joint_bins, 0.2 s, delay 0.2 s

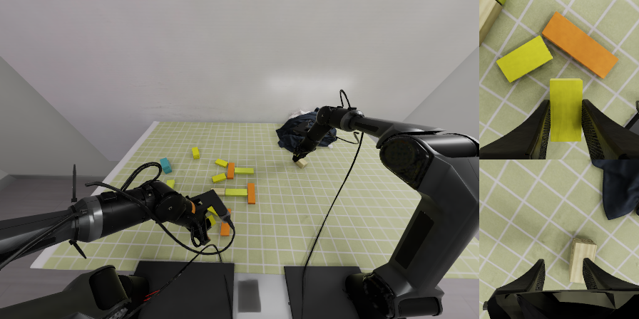R joints 3 119 -95 7 60 -35, 448 -254 62, 13 10 -99, 58 -82 -1, 45. L joints -39 75 -32 -10 38 21, 162 133 53, 12 -18 -98, -83 -56 1, 28. Camera 16 28 504, 68 -1 -73, -1 -100 1

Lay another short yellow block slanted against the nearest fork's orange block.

127 128 128 126 126 135 117 126 128 130 126 127 136 0
